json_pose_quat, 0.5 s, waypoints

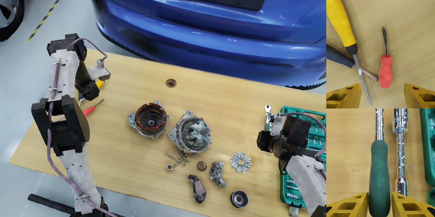R 414 -254 83, 55 0 -83, 0 -100 0, 22. L 414 437 114, 2 6 -100, -56 -83 -6, 44. Camera 47 37 824, 46 12 -88, 26 -97 0
{"right": {"position": [0.414, -0.254, 0.083], "rotation": [0.002, 0.957, 0.001, 0.289], "gripper": 0.022}, "left": {"position": [0.414, 0.437, 0.114], "rotation": [0.030, -0.956, 0.291, 0.001], "gripper": 0.044}}

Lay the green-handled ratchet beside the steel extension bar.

{"right": {"position": [0.413, -0.251, 0.068], "rotation": [0.001, 0.958, 0.000, 0.286], "gripper": 0.000}, "left": {"position": [0.408, 0.441, 0.067], "rotation": [0.006, -0.957, 0.289, 0.026], "gripper": 0.043}}
